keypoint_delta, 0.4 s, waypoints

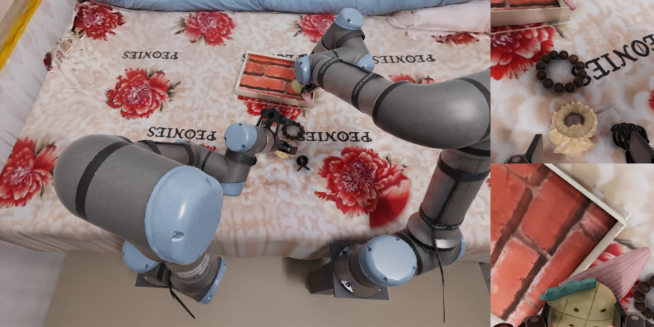R 207 811 758, -30 95 9, 37 20 -91, 54. L 126 828 505, 47 79 41, 82 -21 -53, 82. Camera 932, 0 89 46, 100 0 0

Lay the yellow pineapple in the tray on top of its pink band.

R401557578634522479631485505 L500505469468527507473494506
